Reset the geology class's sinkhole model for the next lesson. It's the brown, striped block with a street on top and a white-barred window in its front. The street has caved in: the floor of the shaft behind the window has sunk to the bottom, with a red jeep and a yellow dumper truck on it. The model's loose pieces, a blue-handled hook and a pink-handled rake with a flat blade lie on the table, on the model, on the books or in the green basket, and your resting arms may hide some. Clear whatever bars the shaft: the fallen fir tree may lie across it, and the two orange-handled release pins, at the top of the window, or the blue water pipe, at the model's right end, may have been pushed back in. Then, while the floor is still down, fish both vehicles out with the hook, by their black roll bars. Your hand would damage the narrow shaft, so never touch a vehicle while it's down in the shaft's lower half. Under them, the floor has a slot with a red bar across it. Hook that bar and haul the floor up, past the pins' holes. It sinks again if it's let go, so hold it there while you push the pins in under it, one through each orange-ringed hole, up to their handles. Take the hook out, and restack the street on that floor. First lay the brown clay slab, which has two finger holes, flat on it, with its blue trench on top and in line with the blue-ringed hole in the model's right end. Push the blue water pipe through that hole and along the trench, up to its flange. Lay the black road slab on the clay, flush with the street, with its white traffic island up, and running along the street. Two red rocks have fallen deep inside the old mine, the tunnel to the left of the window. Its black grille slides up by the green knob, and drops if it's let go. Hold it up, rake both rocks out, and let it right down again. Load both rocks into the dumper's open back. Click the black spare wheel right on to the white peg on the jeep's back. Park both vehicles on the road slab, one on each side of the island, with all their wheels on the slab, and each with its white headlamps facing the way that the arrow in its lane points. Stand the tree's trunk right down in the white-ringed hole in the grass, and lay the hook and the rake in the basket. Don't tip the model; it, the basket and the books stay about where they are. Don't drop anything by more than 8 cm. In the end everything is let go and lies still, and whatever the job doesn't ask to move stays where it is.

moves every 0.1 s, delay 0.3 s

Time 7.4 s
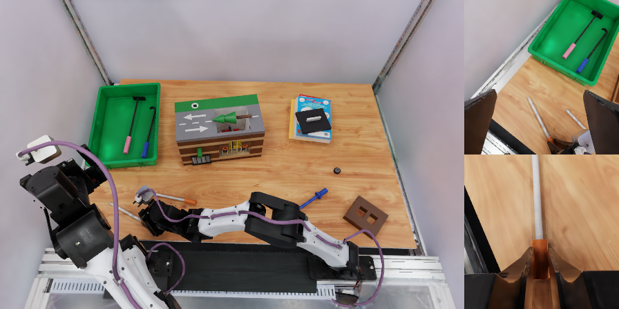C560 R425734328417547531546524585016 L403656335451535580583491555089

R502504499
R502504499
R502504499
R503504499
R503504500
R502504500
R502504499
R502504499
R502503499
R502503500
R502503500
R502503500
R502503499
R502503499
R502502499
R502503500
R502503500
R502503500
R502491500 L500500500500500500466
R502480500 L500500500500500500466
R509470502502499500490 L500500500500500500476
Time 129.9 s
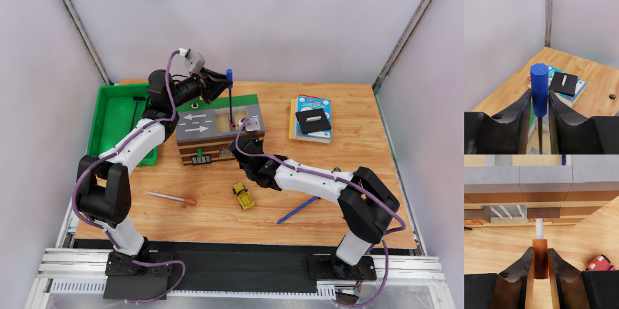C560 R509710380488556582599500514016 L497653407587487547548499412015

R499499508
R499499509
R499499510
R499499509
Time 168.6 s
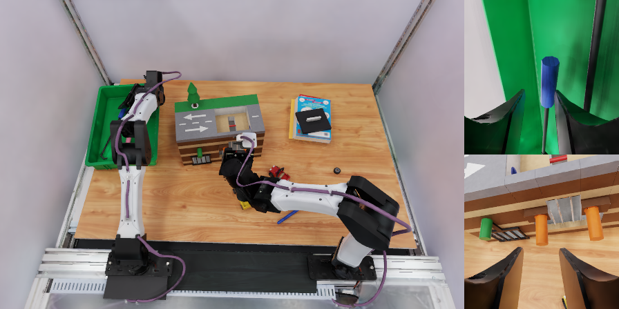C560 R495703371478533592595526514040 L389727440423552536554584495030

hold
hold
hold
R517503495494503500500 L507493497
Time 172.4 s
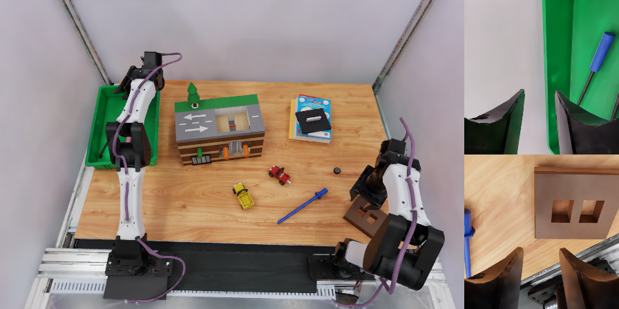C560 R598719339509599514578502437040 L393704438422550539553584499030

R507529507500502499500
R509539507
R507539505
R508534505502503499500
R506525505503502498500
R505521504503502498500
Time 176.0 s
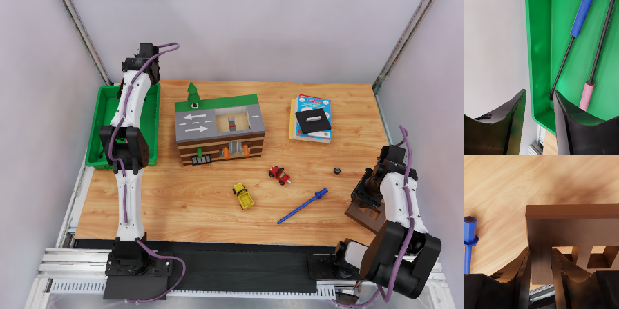C560 R595718342507594534585512449022 L403694423440572535578562506027

R467477500531463487490 L565501438493491448500
R471479503532464485490 L567502442492490446500
R473477506535465483490 L566499446493490445500
R472473510537465483490 L568496453494490445500
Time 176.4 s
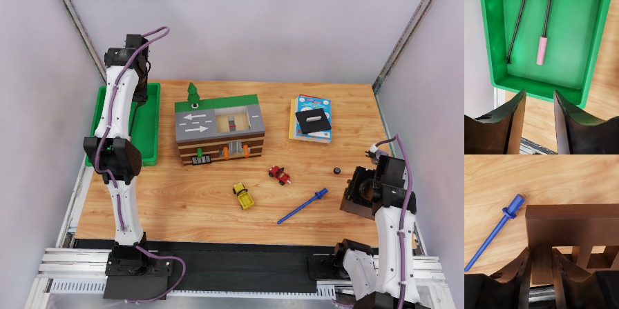C560 R585707340497579561598515485022 L419685405473590534596524513027

R469471512538465483490 L570495458495490444500
R466466516539465483490 L572493468497490444500
R462461518541464484490 L572492475498490443500
R458456522542465485490 L571490483499491443500
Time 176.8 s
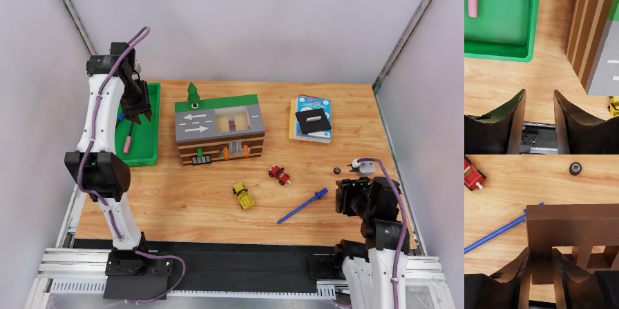C560 R577703339485559580598500519022 L434683389512595530595481524027

R456451524544465486490 L571488488500491442500
R452445527545465488490 L569486491501491443500
R450440528547465490490 L566483493501492444500
R444436529548465492490 L561480495502494449500
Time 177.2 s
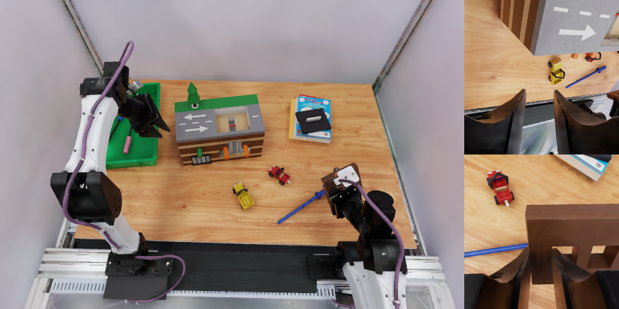C560 R566698342462537585584476548022 L452682379549581532573441535027

R438436528548463492490 L559477497503496453500
R435440525547464493490 L554479499503499462500
R435441521547467495490 L549482500502500469500
R436446516545470497490 L540485502502502478500
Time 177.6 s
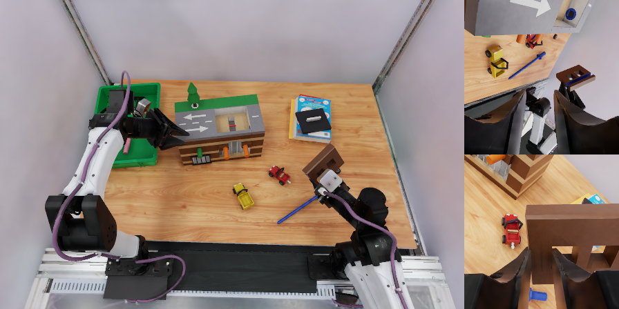C560 R551691351437517576562453563022 L467681375573554542537417541027

R437449511543472499490 L532491501500502485500
R437455509540475500490 L520495500500502490500
R436457508538477502490 L511501499499502493500
R432458508537479503490 L505507498497502496500
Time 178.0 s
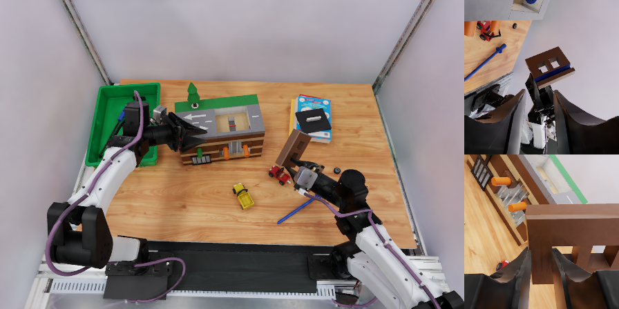C560 R532688358417508555537434566022 L480677376582535545518410539027

R430459509536480505490 L504510497497502497500
R434463508533482505490 L504511496496503498500
R438468507529484505490 L504511496497503498500
R452466505526487506490 L504510496497503498500
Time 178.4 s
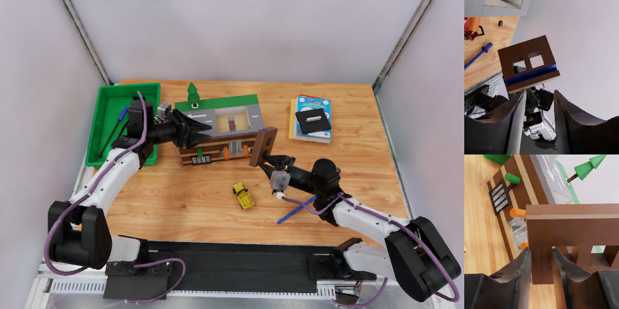C560 R512692362407506536518422561022 L482675377583531546514408537027

R461467503522489507490 L503509496497503498500
R477467500518493507490 L503506496498503499500
R486468497514495507490 L503502497499503499500
R492469495512496507490 L502500497
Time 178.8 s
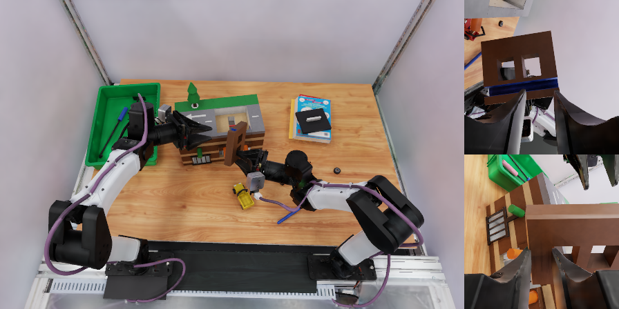C560 R496693365403504523509414551022 L482677377583531546513409539027

R494470496511497507490 L501499498
R494470496510497507490
R494471496510497507490
R495474497509497506490
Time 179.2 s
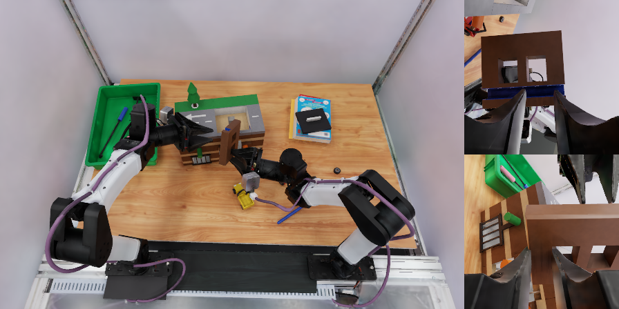C560 R494692366402503522508412547022 L483677376585531543513409539027

R497479498507498505490
R499487498504499503490
R500494499
R500497499
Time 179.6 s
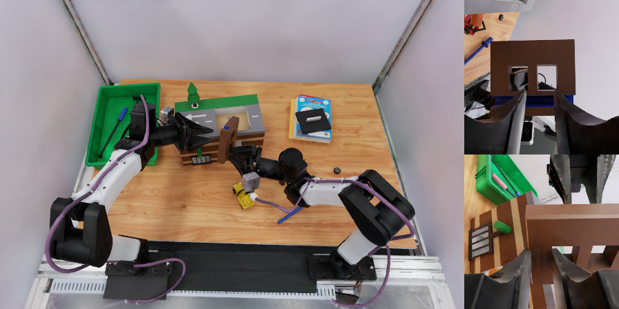C560 R493687365402497519511409541022 L483677376585531543513409539027

R501499500
hold
hold
hold
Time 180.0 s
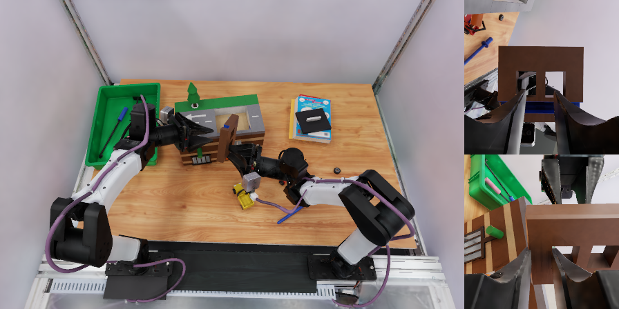C560 R493685365402495518512409539022 L483677376585531543513409539027

hold
hold
R500502500
R500502500
R500502500 L503500501
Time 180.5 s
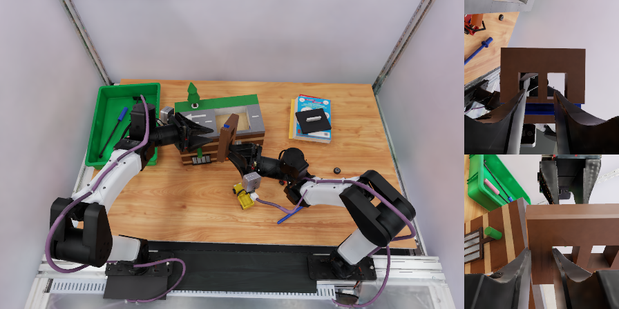C560 R493685365402494518513409539022 L483677376585531543513409540027

R500502500 L506500502
R500502500 L510501503
R500502500 L514500504
R500502500 L516499507
L516497509503498500500
L514495509503497500500
L513493508504497500500
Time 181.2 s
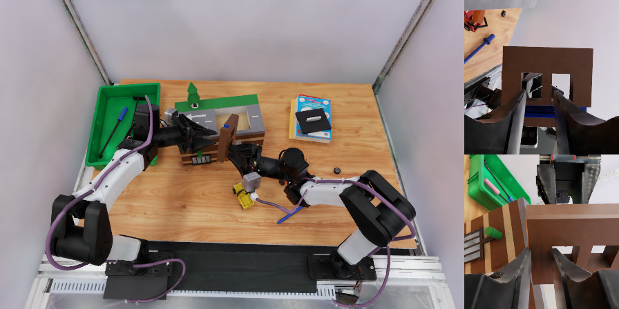C560 R493685365402495518512409539022 L486679374586532540515410541027

L511490506504497499500
L511490506504497499500
L511490504503497499500
L513490502503498499500
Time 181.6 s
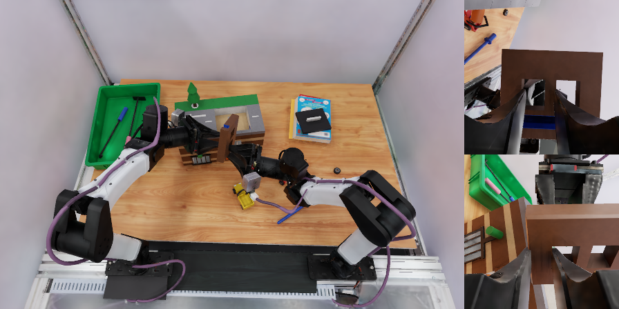C560 R493685365402495519512409540022 L490680375585533540516410541027

L512490500503499498500
R498500497 L511490499503500498500
R498500496 L510490498503501498500
R497500496 L510490497503502498500
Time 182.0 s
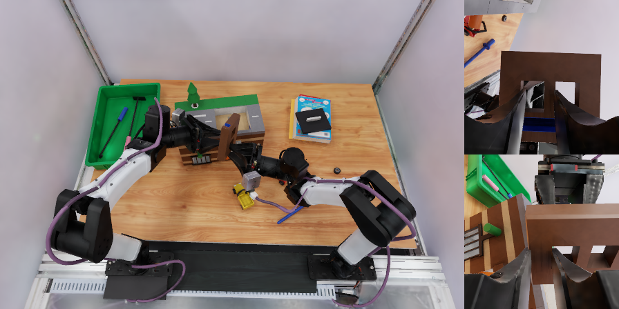C560 R493685366402495521513409539022 L491680376584534543515410541027

R498500496 L510490497503502498500
R498500496 L509490497503502498500
R498500496 L509490497503502498500
R497500496 L508491496503503498500
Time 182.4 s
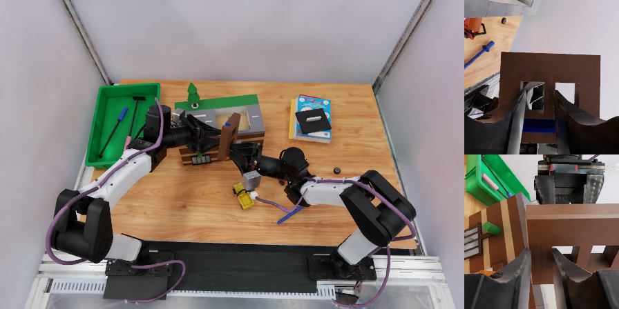C560 R493685366402495521513409539022 L491680376583534544515410541027

R497501495 L508491496503503498500
R497501495 L507491496503503498500
R497501495 L507491496503503498500
R497501495 L507491495503503498500
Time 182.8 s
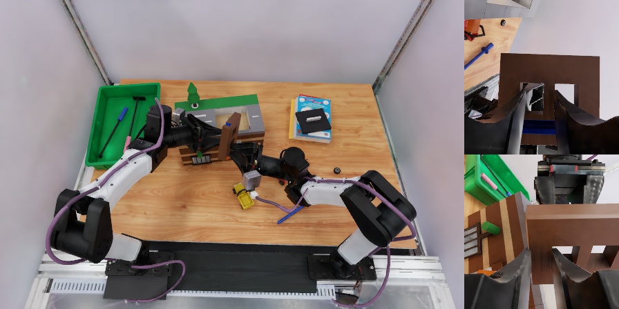C560 R494685366402495521514409539022 L492680377583534545514410541027

R497501495 L507491495502503498500
R497501495 L507491495502503498500
R497501495 L507492495502503498500
R497502495 L507492495503503498500
R497502495 L507492495503503498500
R497502495 L507492495503503498500
R497502495 L507492495502504498473
R497502495 L507492495502504498473
R497500496 L507494493501504499484
R498498497 L506497491500505499500
R498498497 L506498491500505499500
R498499497 L506498491500504499500
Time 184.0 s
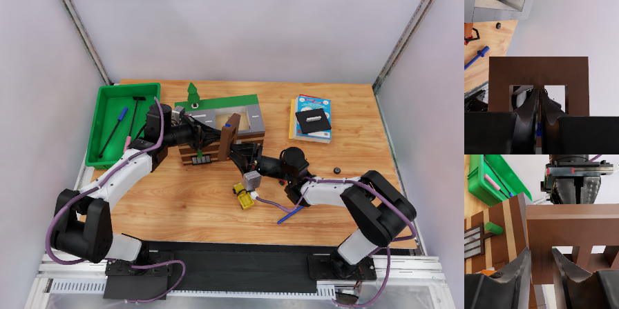C560 R493686366402496520512409540022 L492678378582532547513409539000

R498499497 L506498492500504499500
R498499497 L506498492500504499500
R498499497 L506498492500504499500
R498499497 L506498492500504499500
R498498497 L506498491500504499500
R498498497 L506498491500504499500
R498498497 L506498492500504499500
R498499497 L506498492500504499500
R498499497 L506498491500504499500
R498499497 L506498492500504499500
R498499497 L506498491500504499500
R498498497 L506498492500504499500
R498499497 L506498492500504499500
R498499497 L506498492500504499525
R498499497 L506498491500504499525
R498499497 L506498491500505499522
L502498495
R504500507500503500490 L492500505
R504500507500503500490 L492500505
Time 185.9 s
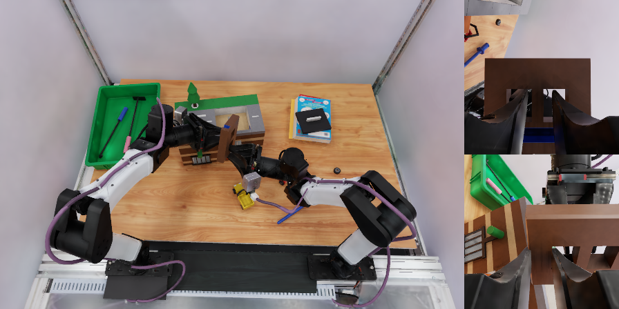C560 R492685363401495516511409540023 L496678374586531542514409538024

R504501508499504500490 L493500505
R504501508499504500490 L494500505
R503501507499503500490 L495500505500497501500
R503501506499503500490 L497500504
